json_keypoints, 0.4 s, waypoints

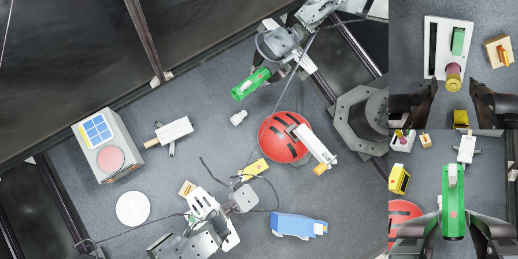R 245 -192 186, -7 61 -79, 99 12 1, 31. L 27 63 68, 1 -11 -99, 100 10 0, 42. Camera 131 52 753, 15 -8 -99, -51 -86 0
{"right": {"points": [253.5, -265.3, 280.7, 219.5, -195.6, 185.6, 270.4, -189.3, 185.9]}, "left": {"points": [25.4, 75.8, 187.5, 57.6, 65.9, 68.2, -3.8, 59.9, 68.1]}}

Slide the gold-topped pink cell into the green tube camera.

{"right": {"points": [253.2, -265.3, 280.8, 234.9, -193.7, 185.7, 254.8, -191.3, 185.8]}, "left": {"points": [25.5, 76.5, 186.8, 36.9, 64.6, 67.5, 17.0, 62.7, 67.5]}}
